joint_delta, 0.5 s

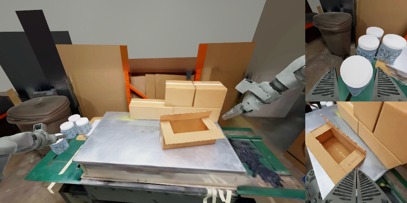R joints 54 -84 -101 -98 46 -44 58, 581 -354 176, 33 42 -85, 78 -62 0, 0. L joints -12 52 111 -24 -118 9 -9, 680 709 -69, 68 31 -67, 42 -91 1, 113. Base. Camera 59 28 577, 87 0 -50, -1 -100 -1

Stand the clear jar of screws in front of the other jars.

L381701536147560464646502 B500500500
